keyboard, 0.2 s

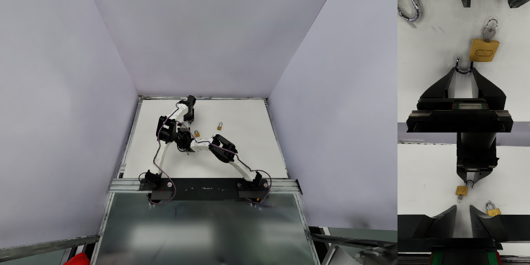R -96 958 586, 2 31 95, 100 -2 -1, 34. L -72 973 696, 0 94 34, -100 0 1, 28. Camera 992, 1 86 52, 100 -1 0

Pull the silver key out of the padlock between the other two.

R> f1 w5 x1 L> r1 x28
